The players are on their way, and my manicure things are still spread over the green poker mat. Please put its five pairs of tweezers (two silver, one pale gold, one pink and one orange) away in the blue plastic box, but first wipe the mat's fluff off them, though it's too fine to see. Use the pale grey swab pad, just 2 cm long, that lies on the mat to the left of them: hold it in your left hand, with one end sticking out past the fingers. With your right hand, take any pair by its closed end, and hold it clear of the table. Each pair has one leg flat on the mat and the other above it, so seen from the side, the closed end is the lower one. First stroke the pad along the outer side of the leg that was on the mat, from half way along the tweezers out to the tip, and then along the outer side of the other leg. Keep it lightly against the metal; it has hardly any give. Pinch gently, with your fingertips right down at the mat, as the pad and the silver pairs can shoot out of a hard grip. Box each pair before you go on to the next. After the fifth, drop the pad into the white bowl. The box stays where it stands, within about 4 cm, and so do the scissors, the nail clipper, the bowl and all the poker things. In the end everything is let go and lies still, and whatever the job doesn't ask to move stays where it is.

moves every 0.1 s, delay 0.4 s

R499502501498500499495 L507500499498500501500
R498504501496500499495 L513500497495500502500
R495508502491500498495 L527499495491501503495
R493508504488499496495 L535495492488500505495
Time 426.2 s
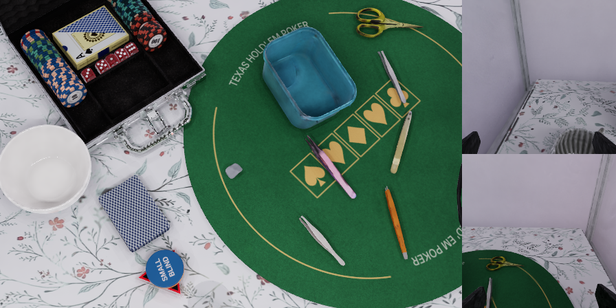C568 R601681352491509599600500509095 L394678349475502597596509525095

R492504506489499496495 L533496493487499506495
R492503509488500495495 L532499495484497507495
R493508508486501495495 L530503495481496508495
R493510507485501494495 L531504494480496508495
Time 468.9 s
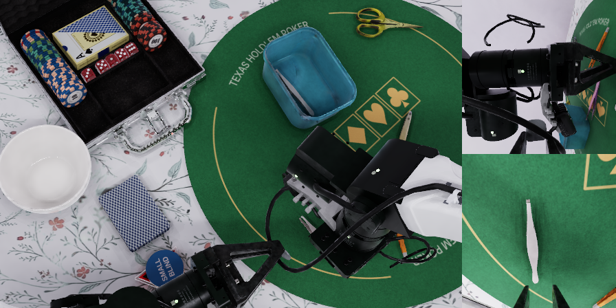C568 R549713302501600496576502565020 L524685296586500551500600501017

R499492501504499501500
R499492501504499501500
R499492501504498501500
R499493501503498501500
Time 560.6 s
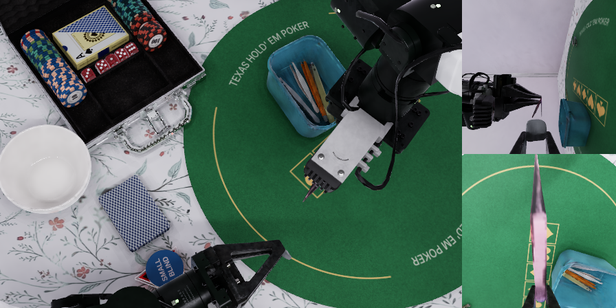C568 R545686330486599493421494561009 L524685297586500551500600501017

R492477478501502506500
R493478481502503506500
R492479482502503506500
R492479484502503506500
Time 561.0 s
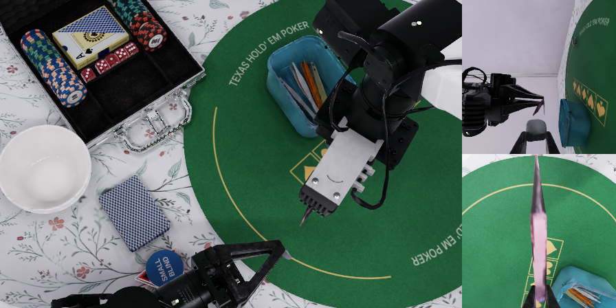C568 R542687324488599489416496554009 L524685297586500551500600501017

R493480487501503506500
R494480488501503505500
R494480487501502505500
R494480486501502505500
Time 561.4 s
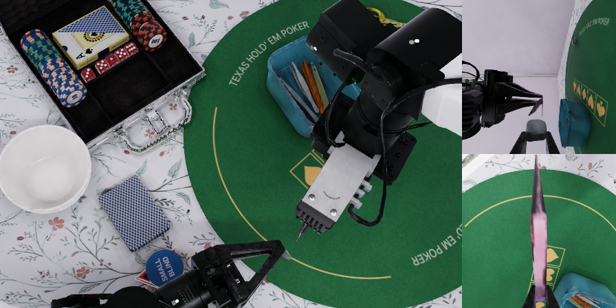C568 R540686319488599489416496554009 L524685297586500551500600501017

R495480488501502505500
R497480491501502506500
R498480493502502506500
R499480493501502506500
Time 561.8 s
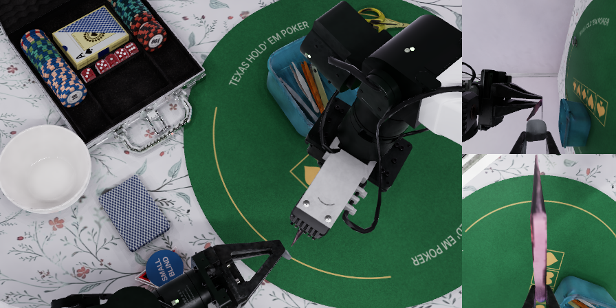C568 R539686317488599489416496554009 L524685297586500551500600501017

R499480493501502505500
R498482494501502505500
R499488495500502503500
R500494496
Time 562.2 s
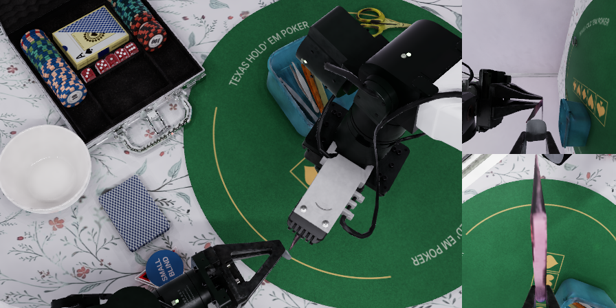C568 R538686316488599489416496554009 L524685297586500551500600501017

R500499498
hold
hold
hold
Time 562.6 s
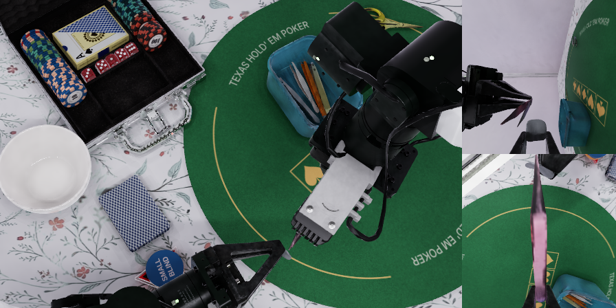C568 R538681315482598491417490555009 L524685297586500551500600501017

R499500502
R499500502
R499500502
R499500502
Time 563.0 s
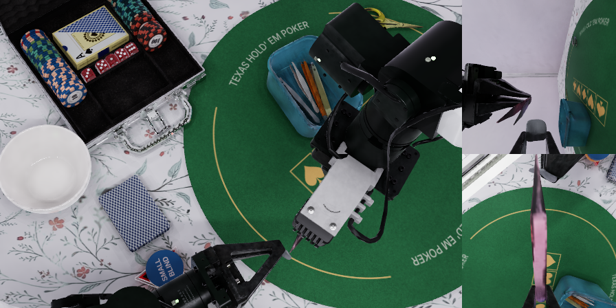C568 R538681314482598490418491556009 L524685297586500551500600501017

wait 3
R500502500
R500502500
R497502497500498499506
R494502493500496499500
R485502483500492499500
R478502475500488499500
R476503471500486499500
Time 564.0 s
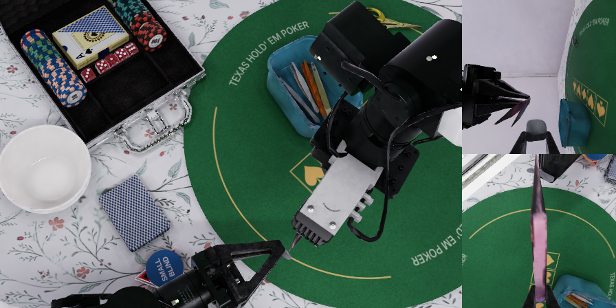C568 R538680314482598490418490556009 L524685297586500551500600501017

R478503471500487499500
R486504479500491499500
R491505486499494499500
R496506494499497499500
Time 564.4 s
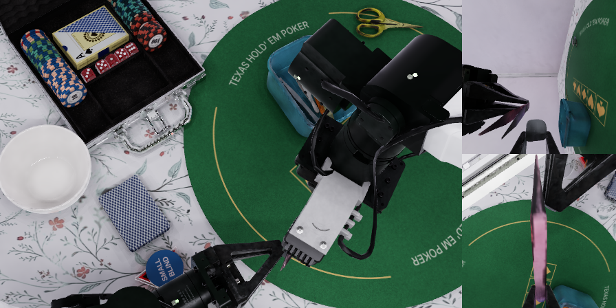C568 R533681308483598488413491548009 L524685297586500551500600501017

R499506498
R501506501
R502505502499500499500
R504506506499501498500
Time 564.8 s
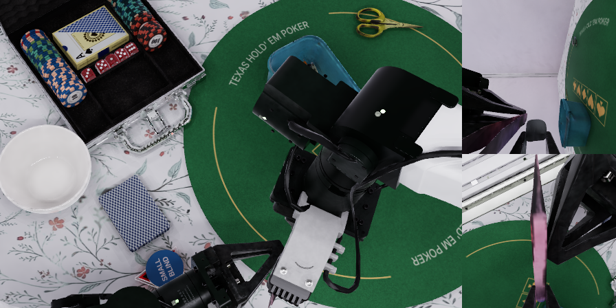C568 R527681301485598486408491539009 L524685297586500551500600501017

R506507509499503498500
R508507514499505498500
R510506517499506499500 L500497500
R513507522500507498500 L500497500
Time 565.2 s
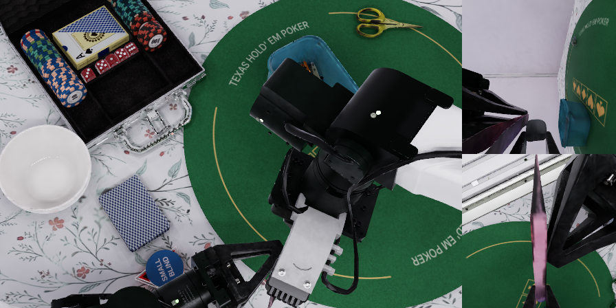C568 R527682301485598486408492539009 L524685297586500551500600501017

R515507523500508498500 L500496500
R515506522500507498500 L500497500
R515505521500507499500 L500498500
R516506521500507498500 L500498500
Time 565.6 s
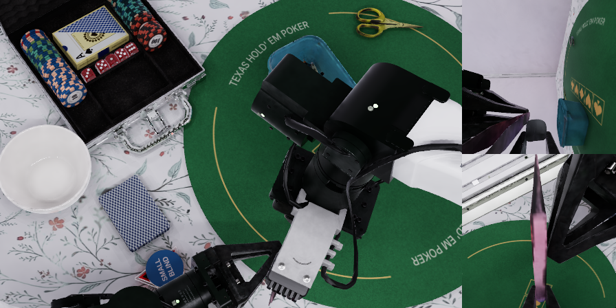C568 R528683303486598485409494541009 L524686297586501551499600500017

R516506520500507498500
R516506519500507498500
R516506518500507498500
R517505518501507498500
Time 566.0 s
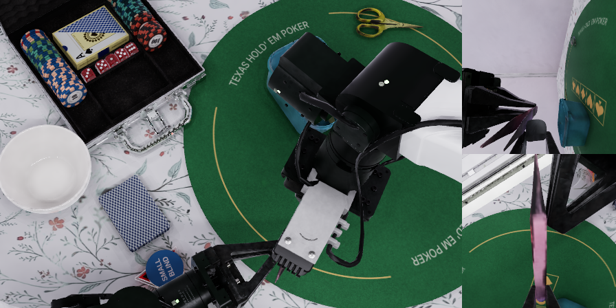C568 R532684307486598484412495547009 L524686297586500551499600501017

R517505517501507499500
R518506515500506498500
R518508512499506498500
R516521507495504495500
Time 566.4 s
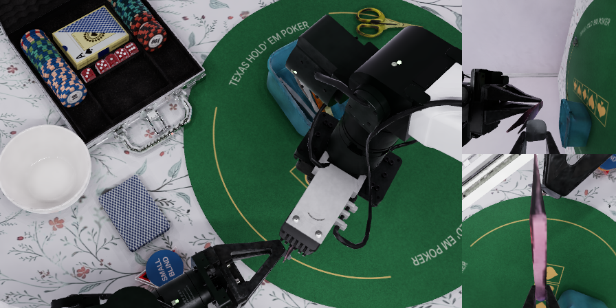C568 R536685313486598484416497554009 L524685297586499551500600501017

R515533502492503492500
R510536496491500491500
R506532492492499492500
R495517485496494495500
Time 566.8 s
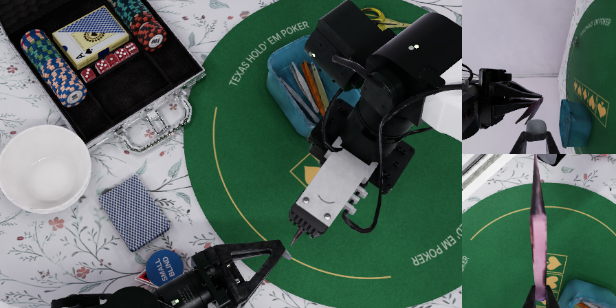C568 R539686316485598485419497559009 L524685297586499551500600501017

R486505479500490498500
R476497471502486500500
R473492469504484502500
R476489472504486503500
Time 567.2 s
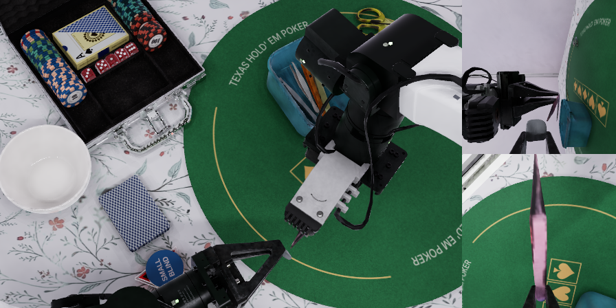C568 R540693316491597478420506560009 L524685297586499551500600501017

R479487476505488504500
R485483484506491505500
R490481490506494506500
R495481497506497506500
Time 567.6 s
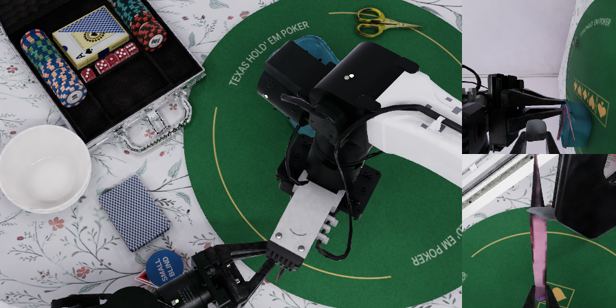C568 R533694308494597476413507549009 L524685297586499551500600501017

R498483501506498505500
R499486503505499504500
R500489505504500503500
R502490508504501503500
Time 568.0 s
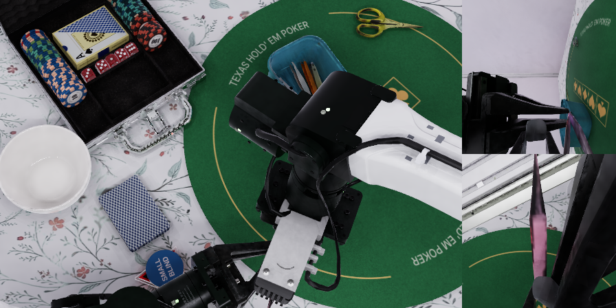C568 R528692300495597477408505539009 L524685297586499551500600501017

R504490512504503503500
R507491516504504503500
R509491519504505503500
R512491523504507503500
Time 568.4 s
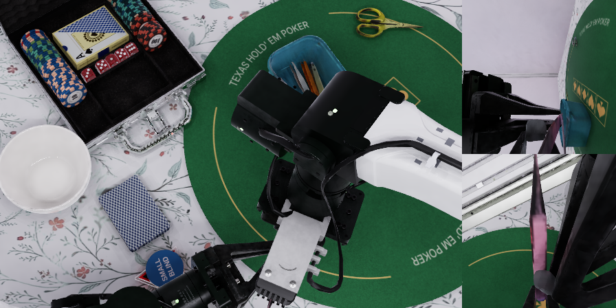C568 R527691300494597478408503539009 L524685297586500551500600501017

R513491523504507502500
R513491523504507502500
R513491522504507502500
R514491522504507502500
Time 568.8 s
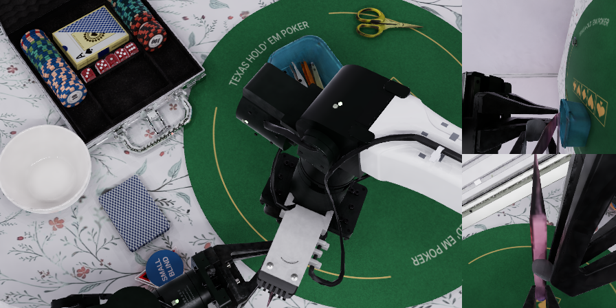C568 R528690302493597479409503541009 L524685297586500551500600501017

R515491523504508502500
R515491521504507502500
R514491519504506502500
R512491516504505502500
